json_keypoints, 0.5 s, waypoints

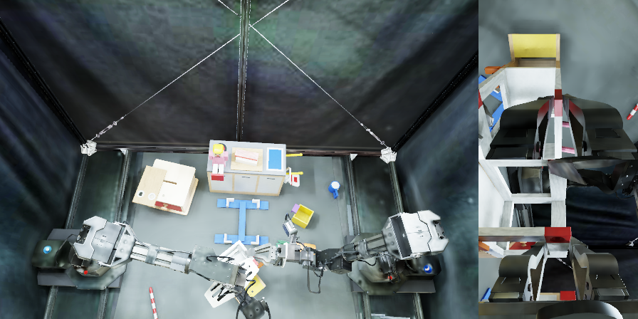R -7 -31 193, 11 99 -2, 2 2 100, 22. L -92 19 193, 0 0 -100, -64 77 0, 8. Camera -214 14 1245, 44 -1 -90, 2 -100 2
{"right": {"points": [-19.5, -150.4, 196.0, -7.1, -31.5, 172.1, -6.2, -30.7, 214.4]}, "left": {"points": [-91.7, 19.0, 313.5, -101.0, 29.8, 193.5, -83.2, 8.2, 193.4]}}

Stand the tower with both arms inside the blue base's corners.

{"right": {"points": [-1.9, -153.9, 241.8, 37.0, -40.6, 230.2, 37.1, -40.3, 250.2]}, "left": {"points": [-39.5, 26.2, 360.3, -43.9, 34.5, 240.2, -34.8, 16.7, 240.3]}}
